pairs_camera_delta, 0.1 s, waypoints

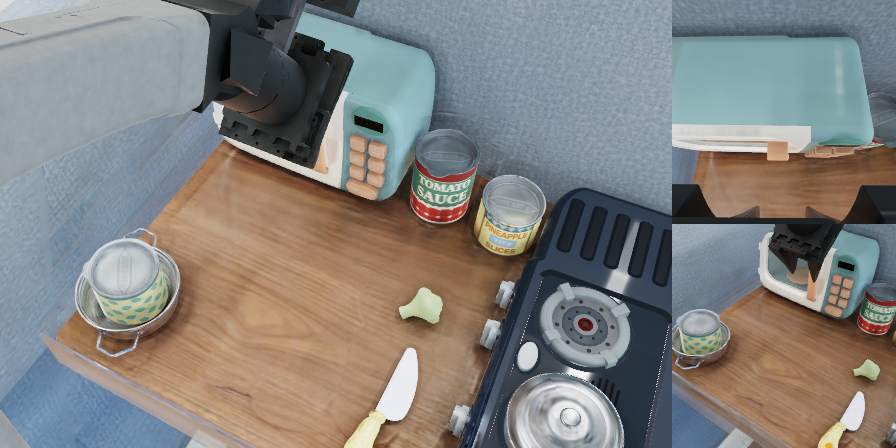R -42 -67 671, 27 2 96, 90 36 -25, 40. Camera 623, 0 -59 -81

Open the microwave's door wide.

position x=+2 y=-13 z=-3 rotation rx=+0.9 ry=+1.7 rz=+0.4 grip=+1
